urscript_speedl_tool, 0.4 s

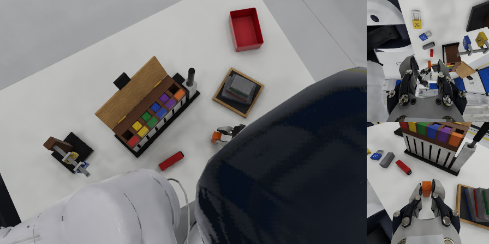R 101 940 141, -89 38 23, 24 -3 97, 22. L -229 823 -78, 31 93 20, -54 0 84, 46. Camera 1023, 0 98 19, 100 0 0

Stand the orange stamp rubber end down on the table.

speedl(in_tool([-0.006, -0.001, 0.002, 0.01, 0.00, 0.00]), a=5) # right
rq_move(146) # right
speedl(in_tool([0.000, 0.000, 0.000, 0.00, 0.00, 0.00]), a=5) # left
rq_move(145) # left
